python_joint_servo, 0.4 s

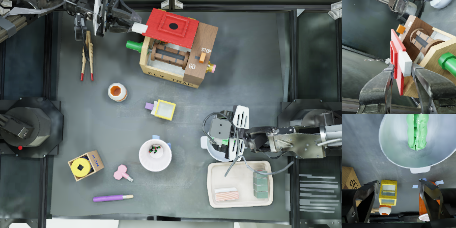R joints 7 -18 51 -23 27 36, -6 -138 101, 11 53 -84, -98 18 -1, 64. L joints 65 18 17 93 -81 3, 281 94 215, -34 -93 -13, -44 28 -85, 22. Camera -8 -1 910, 6 0 -100, 1 -100 0
right.servo_j([0.120, -0.315, 0.887, -0.400, 0.469, 0.626])
right.gripper.move(0.064)
left.servo_j([1.129, 0.308, 0.300, 1.624, -1.411, 0.061])
left.gripper.move(0.022)

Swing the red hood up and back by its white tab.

right.servo_j([0.239, -0.413, 0.972, -0.315, 0.565, 0.598])
left.servo_j([1.135, 0.340, 0.199, 1.634, -1.462, -0.202])
left.gripper.move(0.021)
